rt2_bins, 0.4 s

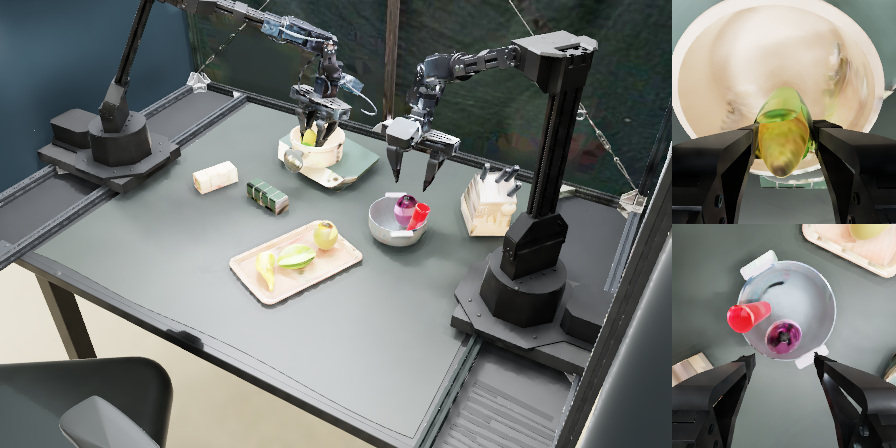R 143 -188 104, -26 1 -97, -1 100 1, 54. L 199 80 86, -26 7 -96, -25 -97 0, 33. Camera -810 -574 803, 68 40 -62, 51 -86 0

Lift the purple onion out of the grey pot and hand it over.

0 128 128 128 128 128 128 0 128 128 127 129 128 128 36
